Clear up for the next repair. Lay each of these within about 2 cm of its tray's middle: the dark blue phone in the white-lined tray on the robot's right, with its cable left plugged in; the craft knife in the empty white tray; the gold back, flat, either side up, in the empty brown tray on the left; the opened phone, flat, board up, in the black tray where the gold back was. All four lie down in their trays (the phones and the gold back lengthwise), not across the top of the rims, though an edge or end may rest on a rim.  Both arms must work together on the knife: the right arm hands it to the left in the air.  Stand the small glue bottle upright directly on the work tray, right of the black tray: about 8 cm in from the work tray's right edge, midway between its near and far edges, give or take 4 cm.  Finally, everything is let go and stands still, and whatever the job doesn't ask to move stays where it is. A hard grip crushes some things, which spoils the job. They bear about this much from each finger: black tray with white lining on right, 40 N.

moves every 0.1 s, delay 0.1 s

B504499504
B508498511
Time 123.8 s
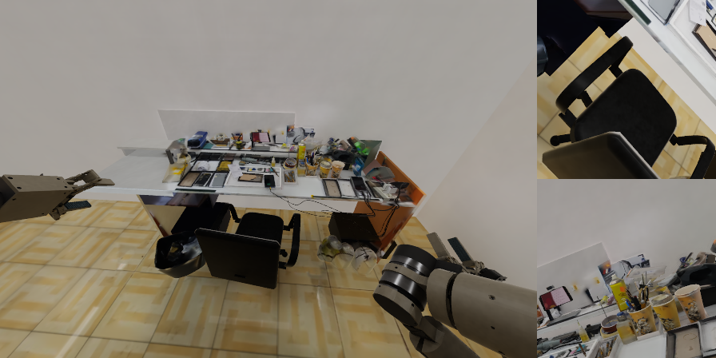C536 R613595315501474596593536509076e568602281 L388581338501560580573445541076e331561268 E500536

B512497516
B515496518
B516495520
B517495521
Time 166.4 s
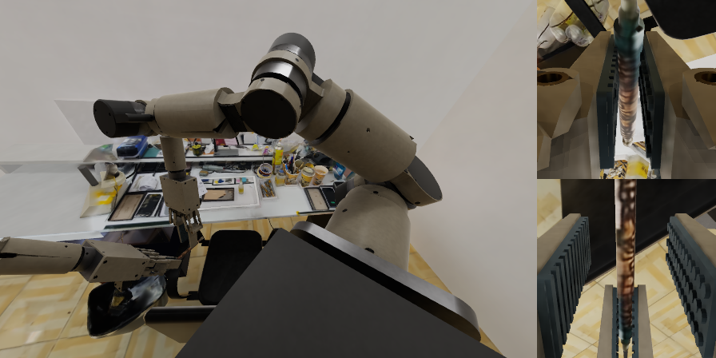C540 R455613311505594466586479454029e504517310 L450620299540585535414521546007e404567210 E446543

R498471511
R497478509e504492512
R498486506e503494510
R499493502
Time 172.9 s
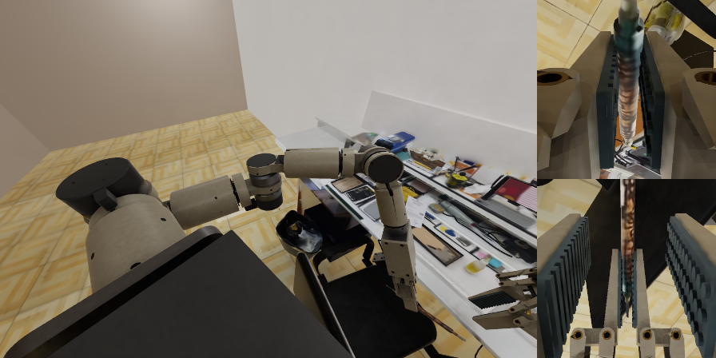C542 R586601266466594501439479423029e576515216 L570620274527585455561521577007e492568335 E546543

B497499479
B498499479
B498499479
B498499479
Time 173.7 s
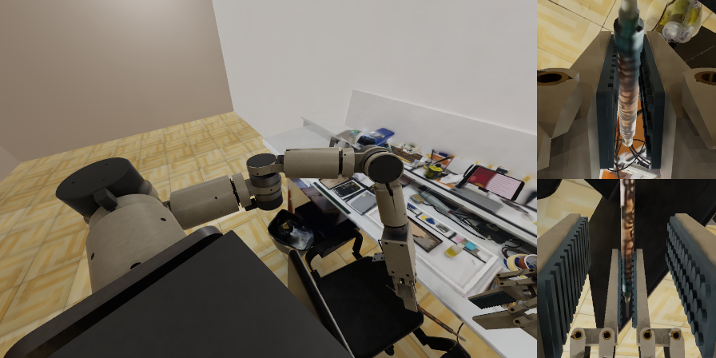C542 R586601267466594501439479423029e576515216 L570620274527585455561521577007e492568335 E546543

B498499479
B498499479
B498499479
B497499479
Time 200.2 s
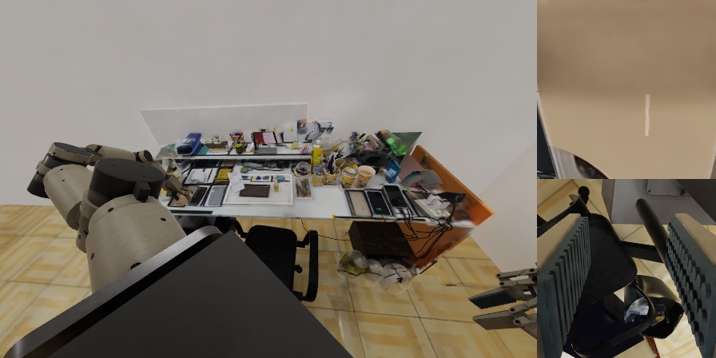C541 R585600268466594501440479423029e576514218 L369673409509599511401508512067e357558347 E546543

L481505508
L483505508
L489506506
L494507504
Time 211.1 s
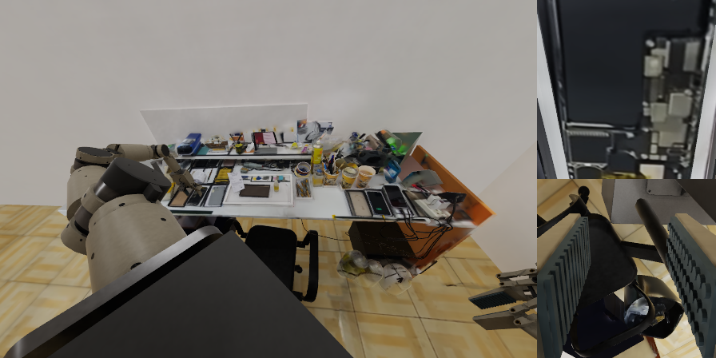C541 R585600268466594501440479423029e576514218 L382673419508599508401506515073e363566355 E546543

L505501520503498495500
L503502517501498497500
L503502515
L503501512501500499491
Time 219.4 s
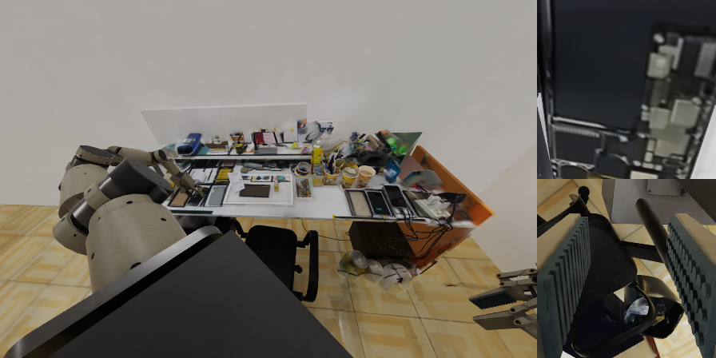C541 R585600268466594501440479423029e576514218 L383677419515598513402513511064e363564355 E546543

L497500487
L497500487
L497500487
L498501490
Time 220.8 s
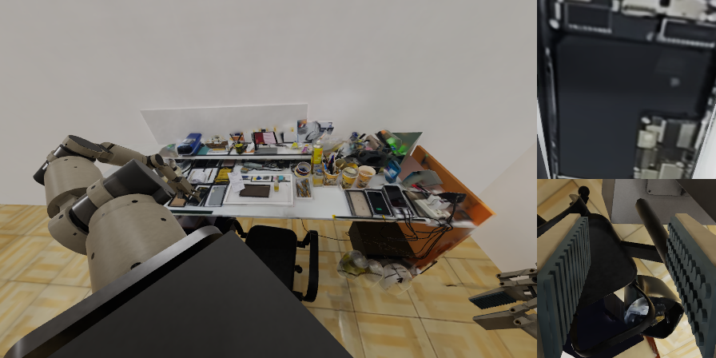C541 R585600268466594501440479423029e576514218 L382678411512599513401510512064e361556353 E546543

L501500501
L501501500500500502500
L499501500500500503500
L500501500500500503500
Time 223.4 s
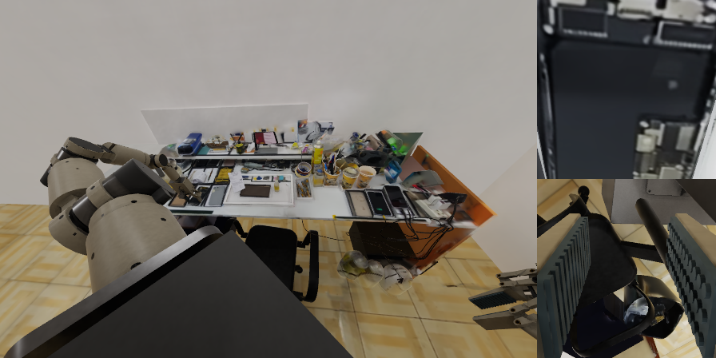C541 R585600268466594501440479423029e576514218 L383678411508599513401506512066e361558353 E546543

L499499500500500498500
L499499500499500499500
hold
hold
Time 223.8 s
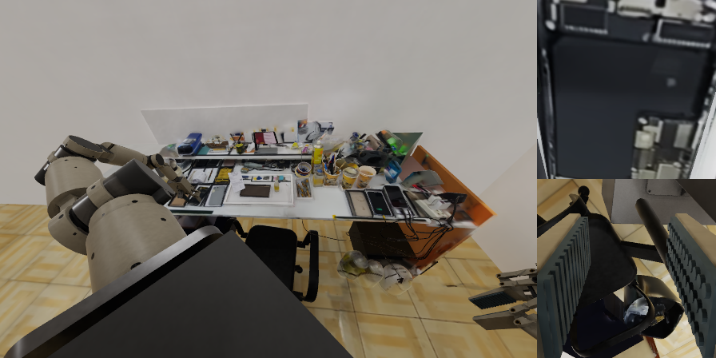C541 R585600268466594501440479423029e576514218 L382677411511599513401510512065e361557353 E546543

hold
hold
hold
hold
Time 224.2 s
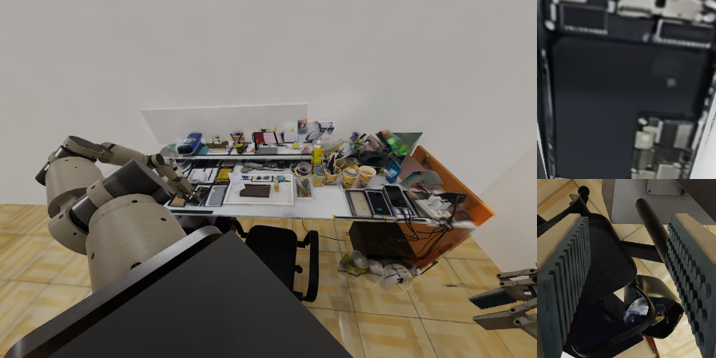C541 R585600268466594501440479423029e576514218 L382678411511599513401509512065e361557353 E546543

hold
hold
L500500497
L499500494500500499500
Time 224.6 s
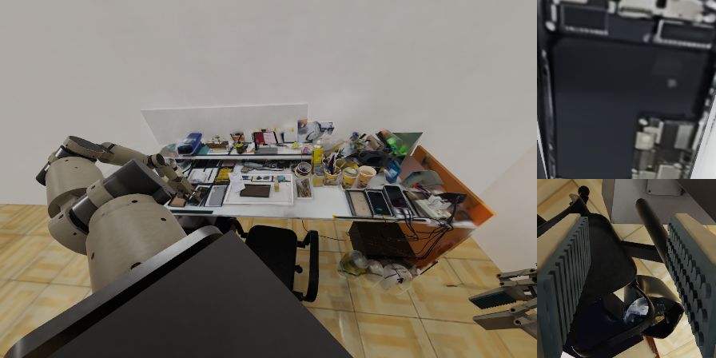C541 R585600268466594501440479423029e576514218 L382678411511599513401509512065e361557353 E546543

L498500493
L498500493
L499500496
L499501498
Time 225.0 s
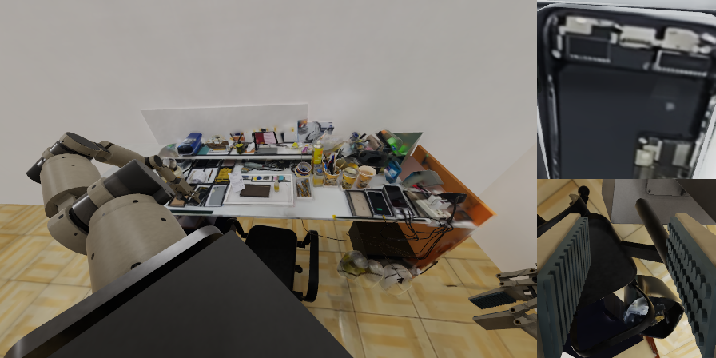C541 R585600268466594501440479423029e576514218 L382678408512598513401510512065e361554352 E546543

L499501499500500502500
L499501500500500503500
hold
L500501500500500502500
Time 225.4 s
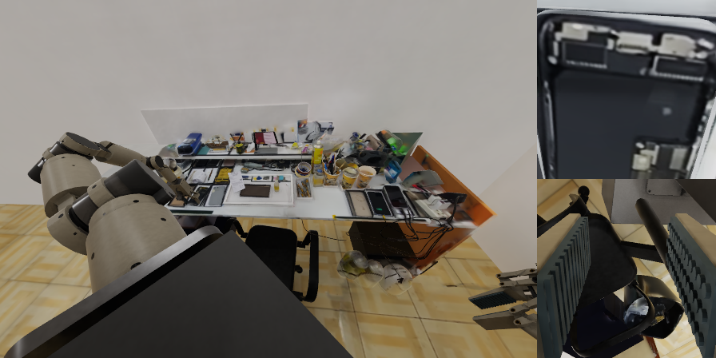C541 R585600268466594501440479423029e576514218 L381678408509599513401508512065e361554352 E546543

hold
hold
hold
hold
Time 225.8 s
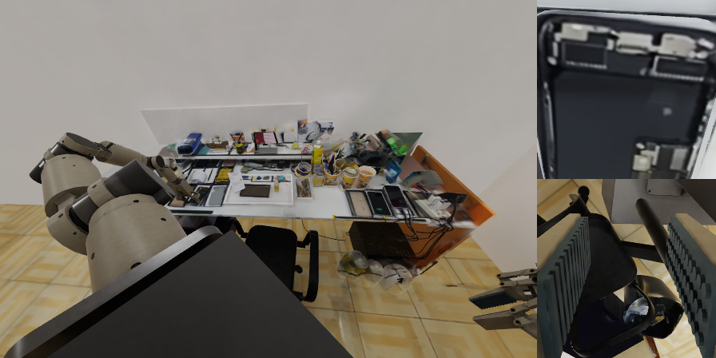C541 R585600268466594501440479423029e576514218 L381678408508599513401507511065e361554353 E546543

hold
hold
hold
hold
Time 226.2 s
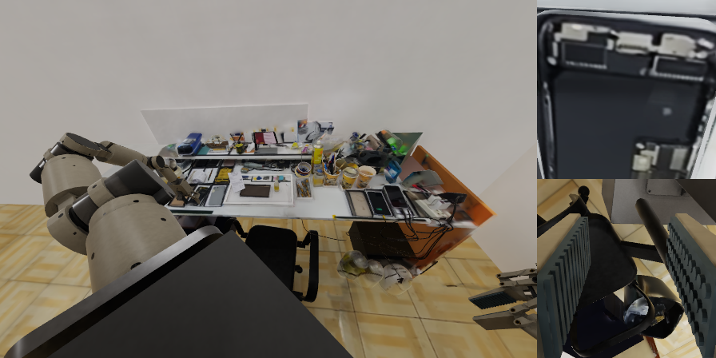C541 R585600268466594501440479423029e576514218 L381678408508599513401506512065e361555353 E546543

hold
L500500500500501501500
L499500500501501502500
L499501500501500502500
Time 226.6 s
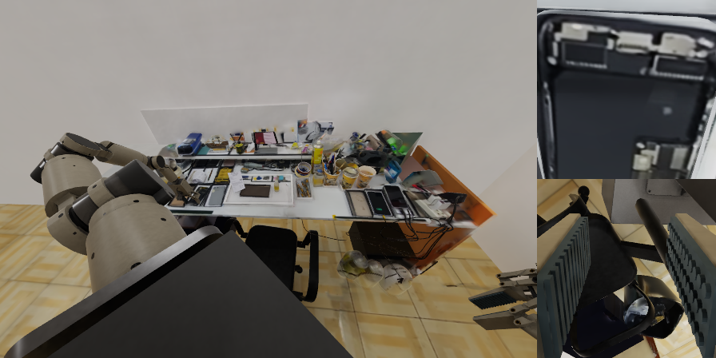C541 R585600268466594501440479423029e576514218 L381678408507599513401505512065e361555353 E546543

L499501500500500502500
hold
L500501500500500502500
L499501500
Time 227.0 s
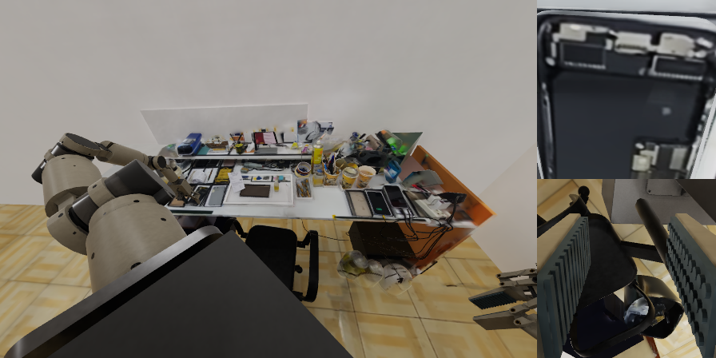C541 R585600268466594501440479423029e576514218 L381678408504599514401503512066e361555353 E546543

hold
hold
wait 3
L500500500500500498500
L500500500499500497500
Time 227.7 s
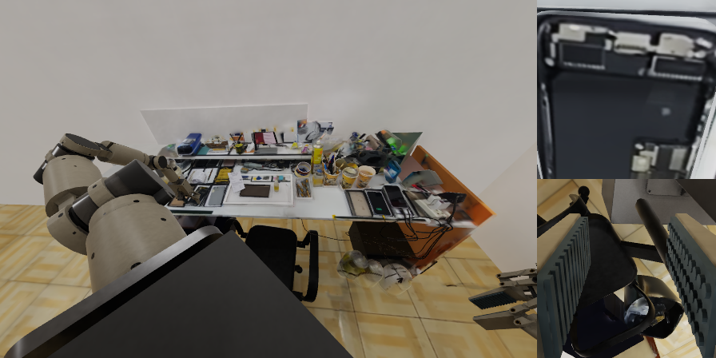C541 R585600268466594501440479423029e576514218 L381678408505599514401503512066e361555353 E546543

L499500499499500497500
L499499500500500497500
L499499500499500497500
hold
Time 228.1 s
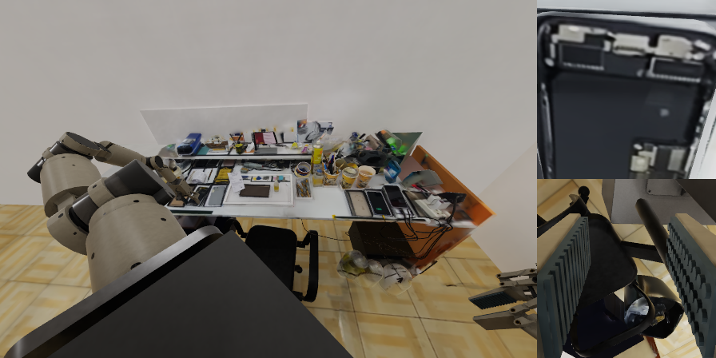C541 R585600268466594501440479423029e576514218 L381678408510599513401508512065e361554352 E546543

hold
hold
hold
hold
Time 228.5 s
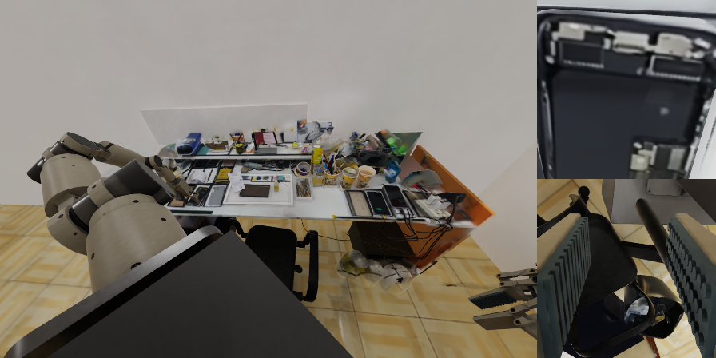C541 R585600268466594501440479423029e576514218 L381678408511599512401509512065e361554352 E546543

hold
L500496500
L500492500
L500492502500500502494
L501492504499500503494
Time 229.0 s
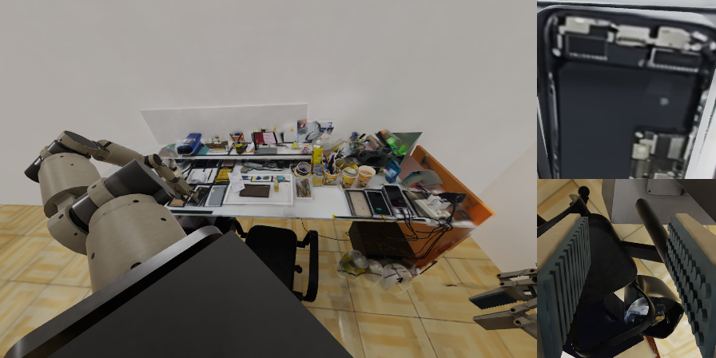C541 R585600268466594501440479423029e576514218 L381676408510599512401508512064e361554352 E546543

L502495505497500504481
L502498507496501505484
L503498507497501504481
L504498506498501504489
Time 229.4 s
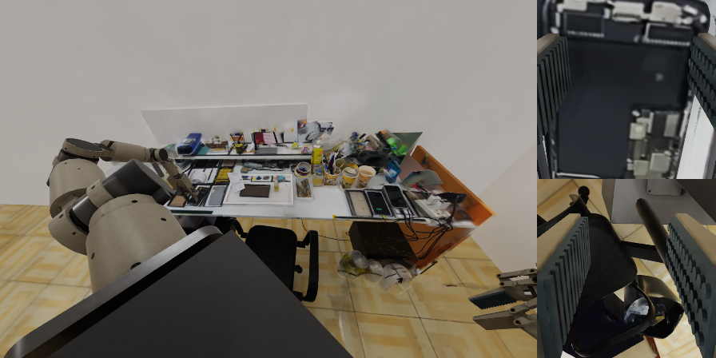C541 R585600268466594501440479423029e576514218 L381674410503600507401502513043e361559353 E546543

L503499504499501502494
L502500503
hold
hold
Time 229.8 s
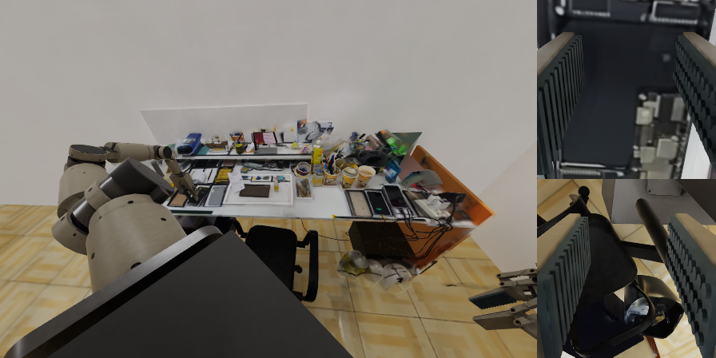C541 R585600268466594501440479423029e576514218 L381673411500600506401500514035e362563354 E546543

hold
L500503499499499500500
L501506499
L501504500
L500503500
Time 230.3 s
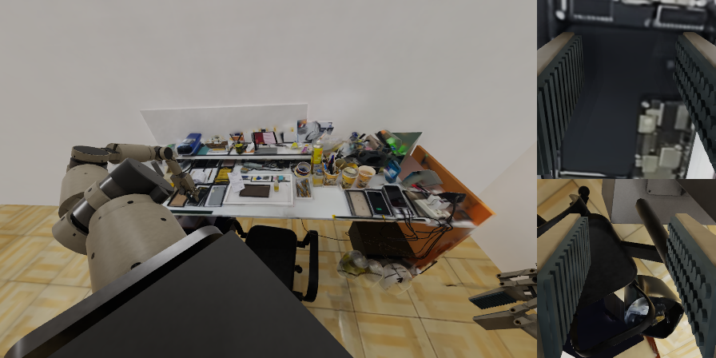C541 R585600268466594501440479423029e576514218 L382675411500600505401500513035e362564354 E546543

L499503500
L499502500
hold
hold
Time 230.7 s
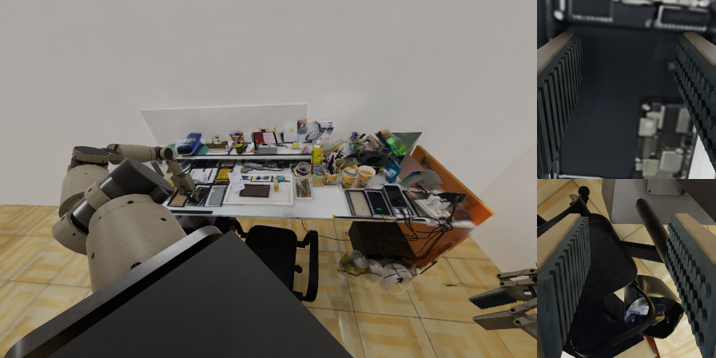C541 R585600268466594501440479423029e576514218 L382675411501600505401500513035e362564354 E546543

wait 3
L499502499500501499500
L497502500
L495501499499501501500
L496501499499502501500
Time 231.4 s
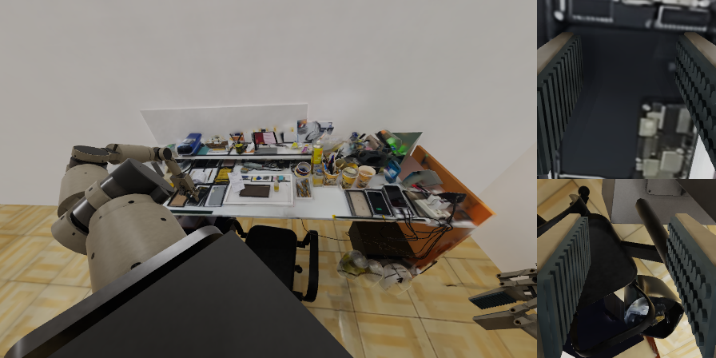C541 R585600268466594501440479423029e576514218 L381675412502600505401501514035e362564354 E546543

L497501500
L498501500
L499501499
L499501499
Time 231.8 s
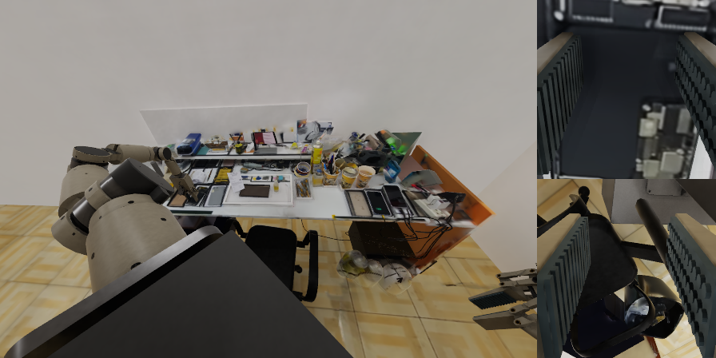C541 R585600268466594501440479423029e576514218 L380675412501600505401501515035e362564354 E546543

hold
hold
hold
hold
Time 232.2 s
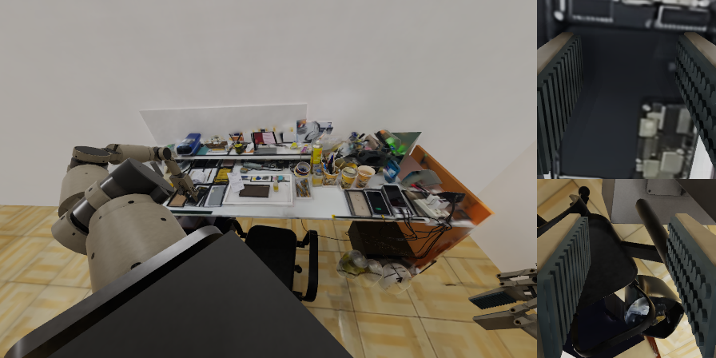C541 R585600268466594501440479423029e576514218 L380675412501600505401500515035e362564354 E546543

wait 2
L500500500
L500497500500501500527
L500494500500500500527
L501496507501499498528
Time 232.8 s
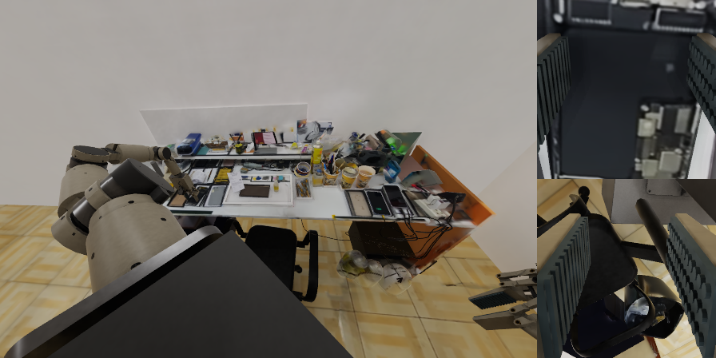C541 R585600268466594501440479423029e576514218 L380675411501600505401501516052e362564354 E546543

L503498515502499496514
L504500519503499495507
L505501521503499494500
L504501520503499495500
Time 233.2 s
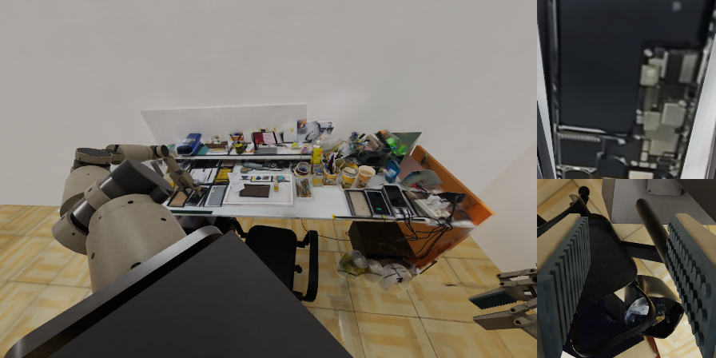C541 R585600268466594501440479423029e576514218 L381674418508599508401507515072e363567355 E546543

L504501521503498495500
L503502517502499496500
L503502513
L503501510500500499494
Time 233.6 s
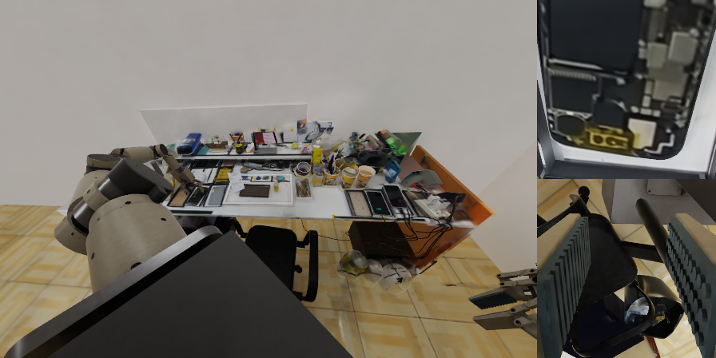C541 R585600268466594501440479423029e576514218 L382674426514598512402512513072e365573357 E546543

L503501510500500500494
L501501506500500500495
L501500502
hold
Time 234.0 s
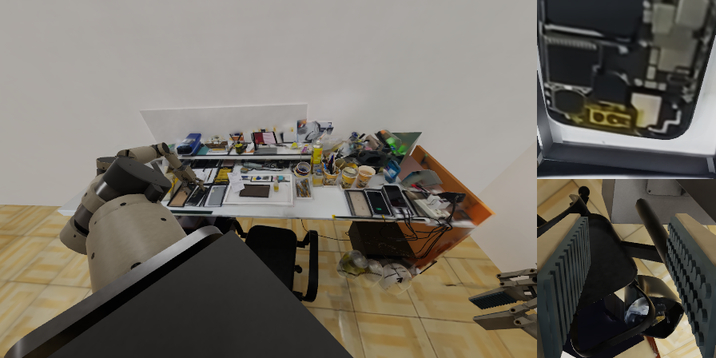C541 R585600268466594501440479423029e576514218 L383675429514598512402513513067e368576359 E546543

hold
hold
L501500502
L502500504500499501500
L502501505
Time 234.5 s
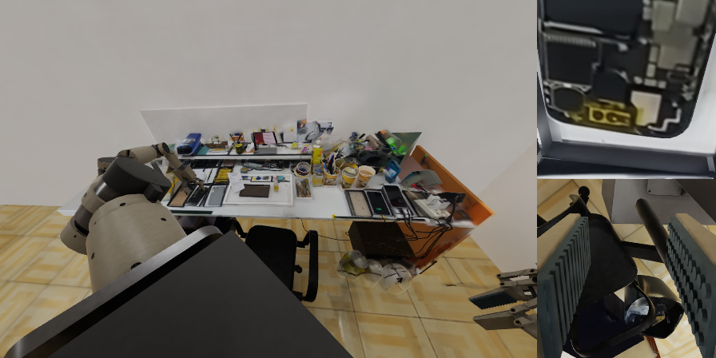C541 R585600268466594501440479423029e576514218 L383675430514598512402512513067e369577359 E546543

L503502505
L502503503
L501504501
L500503500
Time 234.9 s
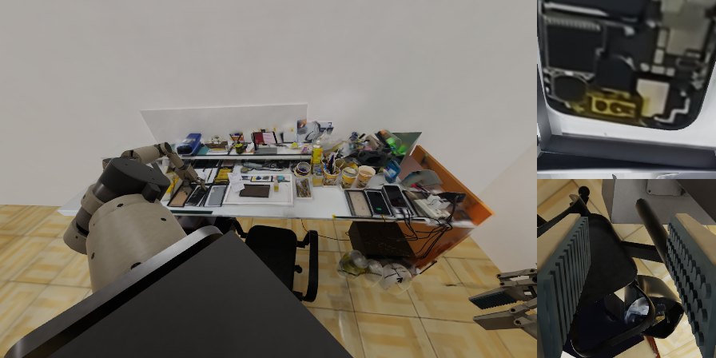C541 R585600268466594501440479423029e576514218 L384676431514598512402512513067e370578360 E546543

hold
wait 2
L499502497
L498504495501500499500
L497503489
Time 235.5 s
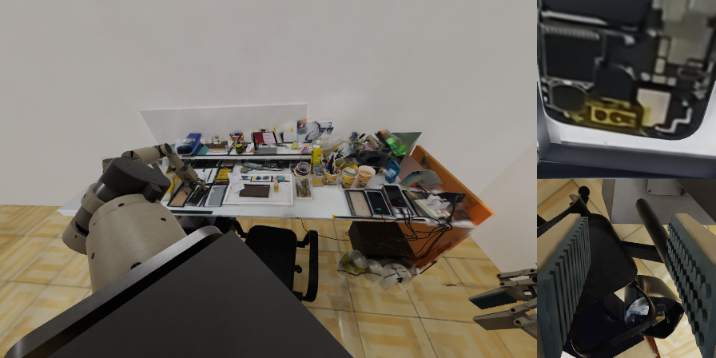C541 R585600268466594501440479423029e576514218 L384677431514598513402512513067e370578360 E546543

L496502483
L495501483
L495500483
L496500484
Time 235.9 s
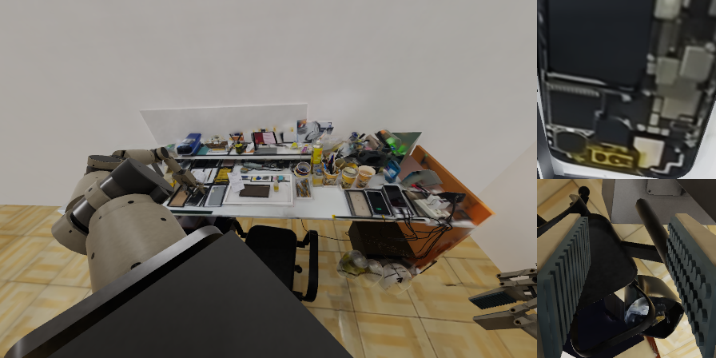C541 R585600268466594501440479423029e576514218 L383677425515598513402513513067e365572356 E546543

L496501486
L496501487
L497500487
L497500486
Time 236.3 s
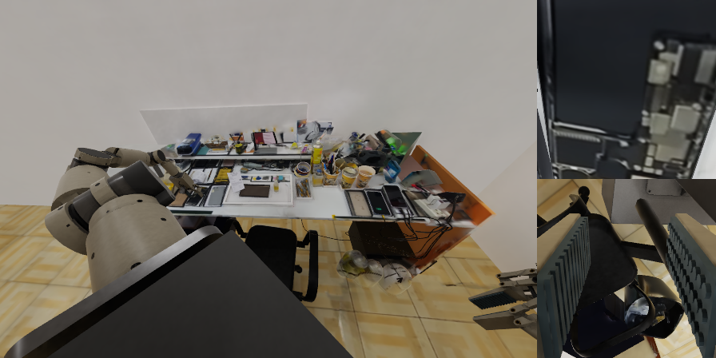C541 R585600268466594501440479423029e576514218 L382677419515598513402513513067e362565354 E546543

L496500486
L496501486
L497501487
L497500489
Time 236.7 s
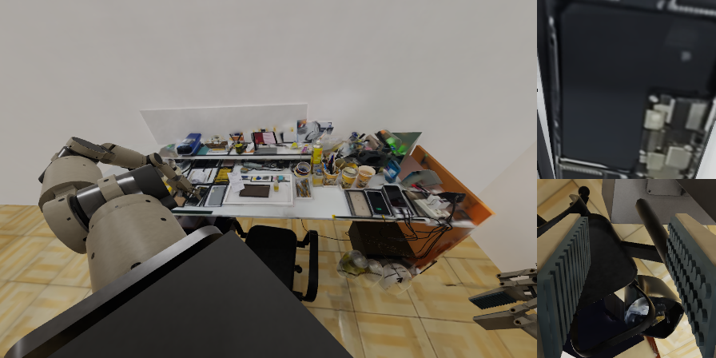C541 R585600268466594501440479423029e576514218 L381677413515598513402513513067e362558354 E546543

L497500490499500502500
L498501494
L500501499500500502500
hold
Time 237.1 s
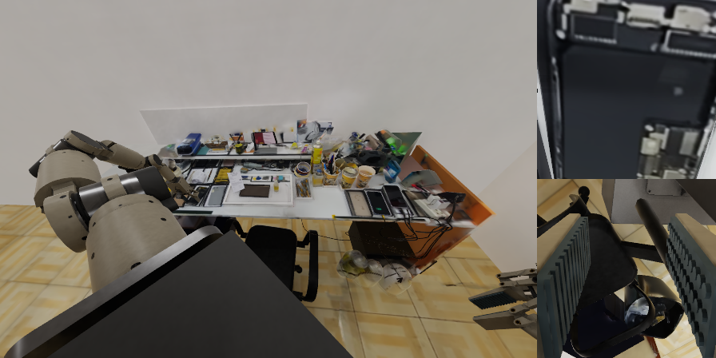C541 R585600268466594501440479423029e576514218 L381678410512598512401511513067e362554354 E546543

hold
hold
hold
hold
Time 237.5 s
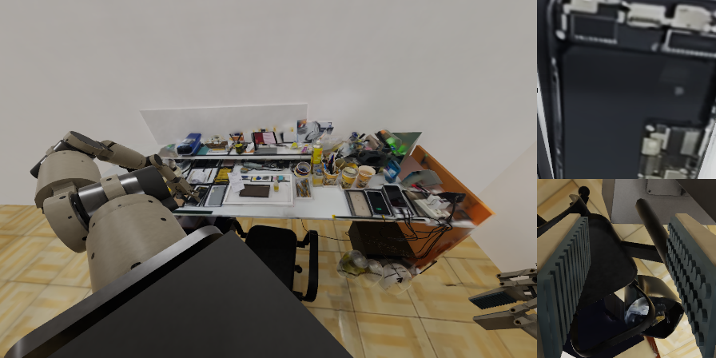C541 R585600268466594501440479423029e576514218 L381678410512598513401510513067e362554354 E546543

hold
L499500500
hold
hold
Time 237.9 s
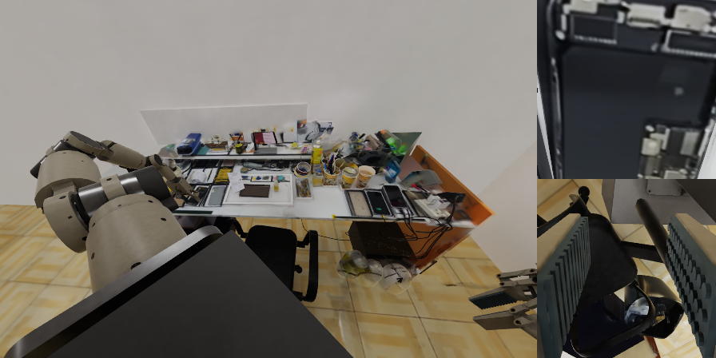C541 R585600268466594501440479423029e576514218 L381678410512598513401510513067e362554354 E546543

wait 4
L499500500
hold
hold
hold
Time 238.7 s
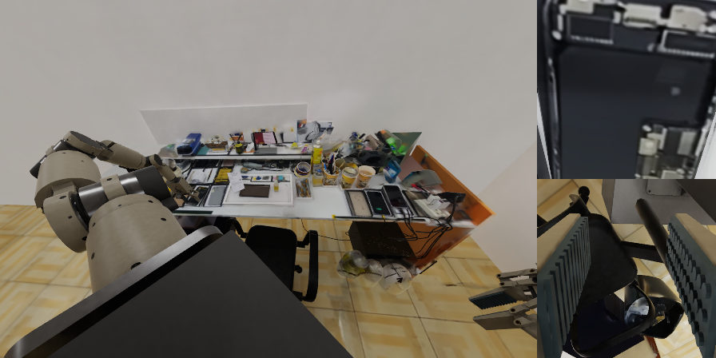C541 R585600268466594501440479423029e576514218 L381678410512599513401510513067e362554354 E546543

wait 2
L499500500500499501500
L499501500501499502500
hold
L500501500500500502500
L499501500500500503500
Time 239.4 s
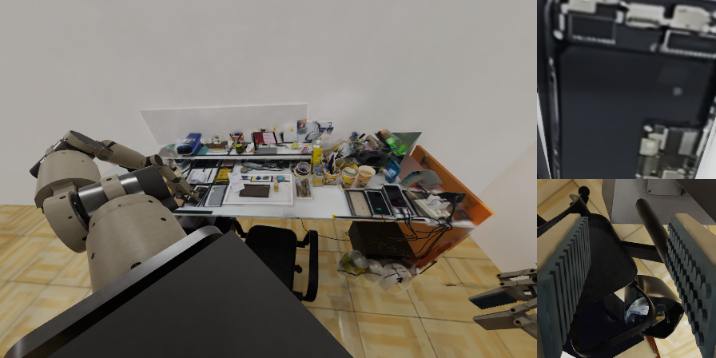C541 R585600268466594501440479423029e576514218 L380678410510599513401508512067e362554354 E546543

L500501501501499502500
L500501501501499502500
L499501500500499503500
L499502501
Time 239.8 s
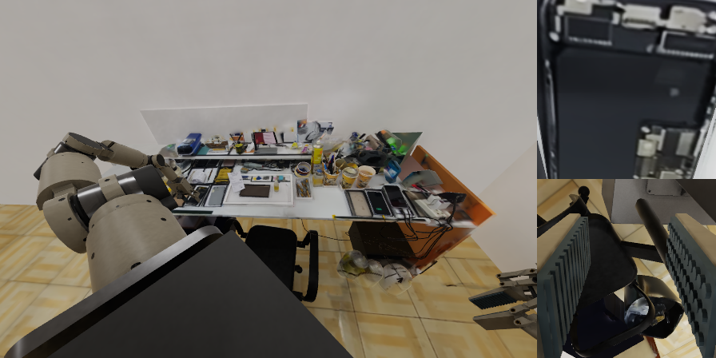C541 R585600268466594501440479423029e576514218 L380678410507599513401505512068e362555354 E546543

L500502501501500502500
L499503501501500503500
L499503501
L500500500500500500500
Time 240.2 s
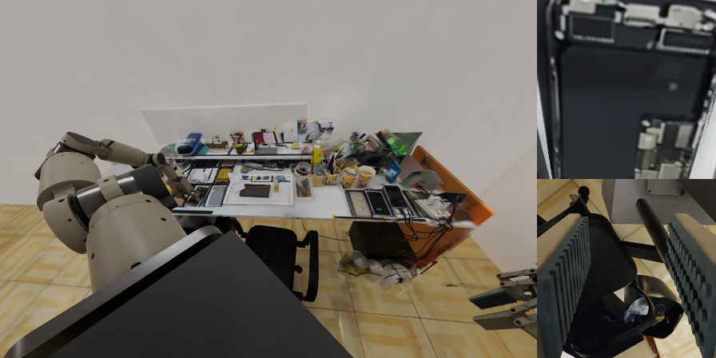C541 R585600268466594501440479423029e576514218 L380676410506599513401505512067e362554354 E546543

L500500500
L501498500
hold
hold
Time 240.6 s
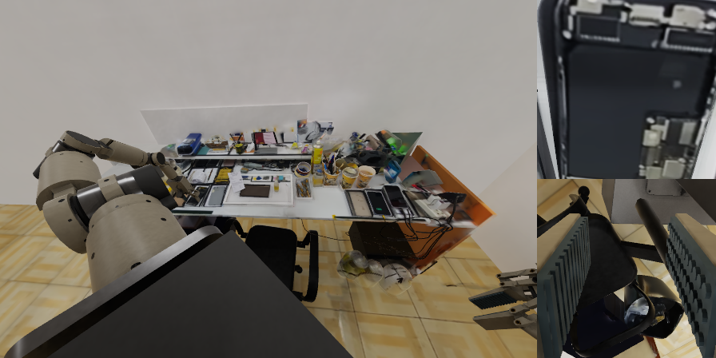C541 R585600268466594501440479423029e576514218 L381676410507599512401505512067e362554354 E546543

L499502501500500499500
L499503502500500497500
L498504501500499497500
L498505500500499498500
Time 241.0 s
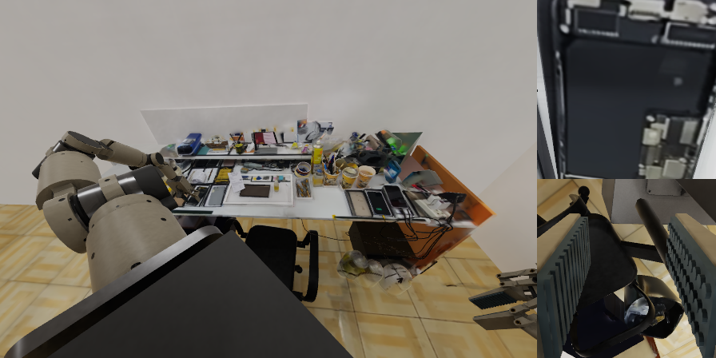C541 R585600268466594501440479423029e576514218 L381676410510599512401508512067e362554354 E546543

L499503500
hold
hold
hold
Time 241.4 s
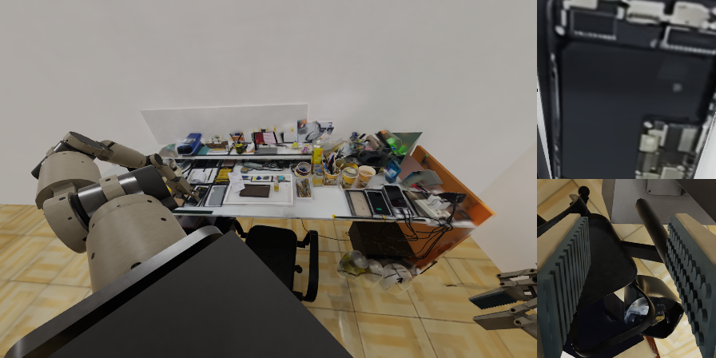C541 R585600268466594501440479423029e576514218 L380677410511599512401510511067e362555354 E546543

L500500504500500499500
L501499508500500498500
L502499511
L502499512501500498500
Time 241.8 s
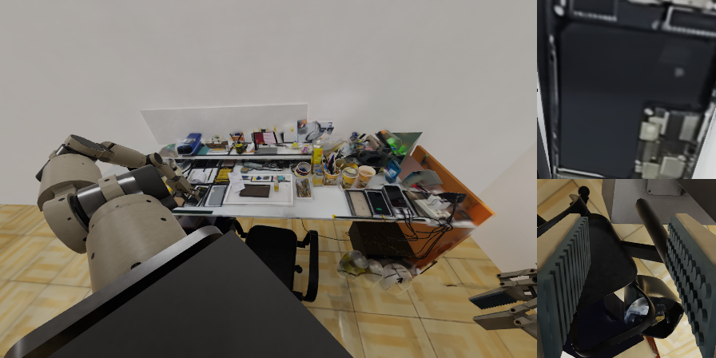C541 R585600268466594501440479423029e576514218 L380677413512599512401511511067e362558354 E546543

L504499516
L503500518
L505500520
L505500519
